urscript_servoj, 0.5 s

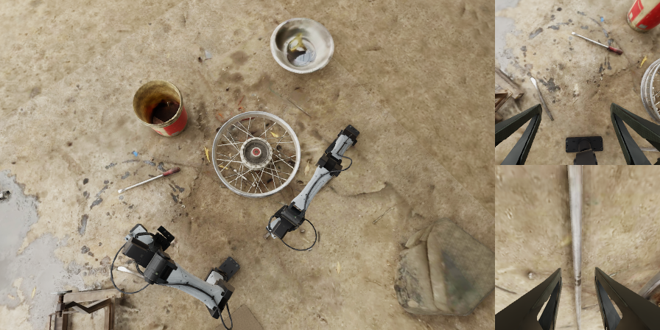R joints 95 146 135 -79 0 12, -42 50 36, 1 1 -100, 99 -12 1, 49. L joints 12 77 101 -85 7 11, 274 478 311, 49 -2 -87, -1 -100 2, 98. Camera 9 249 1465, 17 -18 -97, -73 -68 0
servoj([1.6595, 2.5498, 2.3545, -1.3706, 0.0085, 0.2139]) # right
rq_move(128) # right
servoj([0.2083, 1.3500, 1.7683, -1.4906, 0.1212, 0.1859]) # left
rq_move(0) # left

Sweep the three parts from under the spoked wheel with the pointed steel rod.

servoj([1.6621, 2.5519, 2.2498, -1.2623, 0.0091, 0.2195]) # right
rq_move(131) # right
